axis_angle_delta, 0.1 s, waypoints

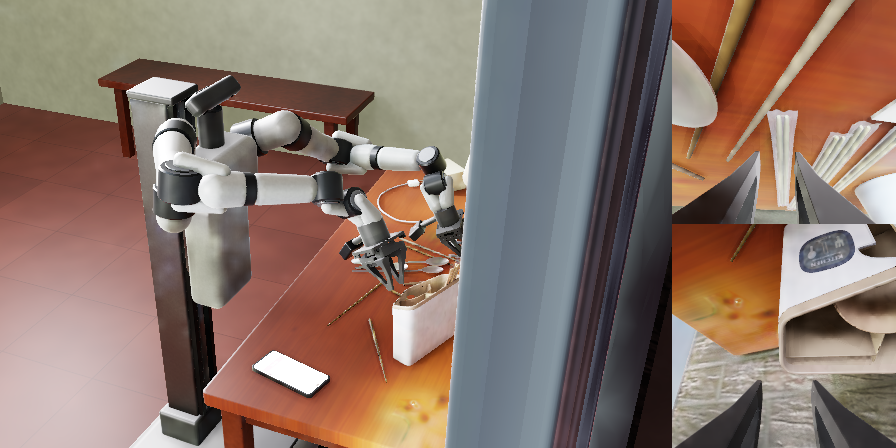R 548 -149 195, 50 -17 -85, 34 94 1, 30. L 563 311 24, 40 10 -91, -22 97 1, 22. Base. Camera 1037 -1514 1133, -36 80 -49, 91 41 0

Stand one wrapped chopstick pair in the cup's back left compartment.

right position: 0.0 0.0 0.0; rotation: 0.31 0.18 0.93 0.3; gripper: 3.0
left position: 0.0 0.0 -0.6; rotation: -0.46 0.22 0.86 0.6; gripper: 2.2
base: -0.1 0.0 0.0
